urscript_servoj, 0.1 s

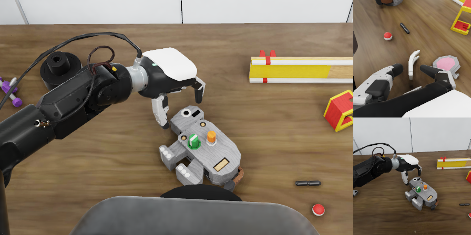R joints 12 -10 -36 -30 -37 16 54, 306 -342 33, 43 67 -61, 84 -54 0, 31, tips -5 115 184, -5 165 178, -14 122 115, -33 124 111, -52 127 109. L joints -49 27 -61 22 16 -5 -23, 510 32 56, -22 -19 -96, 65 -76 0, 76, tips 9 92 185, 8 186 179, 17 123 114, 36 124 110, 55 127 108. Camera -5 -6 864, 52 5 -85, 0 -100 -6
servoj([0.2073, -0.1721, -0.6311, -0.5177, -0.6452, 0.2706, 0.9400]) # right
rq_move(179) # right
set_thumb([-0.005, 0.115, 0.184]) # right
set_index([-0.005, 0.165, 0.178]) # right
set_middle([-0.014, 0.122, 0.115]) # right
set_ring([-0.033, 0.124, 0.111]) # right
set_little([-0.052, 0.127, 0.109]) # right
servoj([-0.8613, 0.4714, -1.0559, 0.3820, 0.2708, -0.0793, -0.3963]) # left
rq_move(71) # left
set_thumb([0.009, 0.092, 0.185]) # left
set_index([0.008, 0.186, 0.179]) # left
set_middle([0.017, 0.123, 0.114]) # left
set_ring([0.036, 0.124, 0.110]) # left
set_little([0.055, 0.127, 0.108]) # left

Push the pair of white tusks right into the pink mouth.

servoj([0.1867, -0.1357, -0.6492, -0.5061, -0.6711, 0.2314, 0.9554]) # right
rq_move(180) # right
rq_move(51) # left
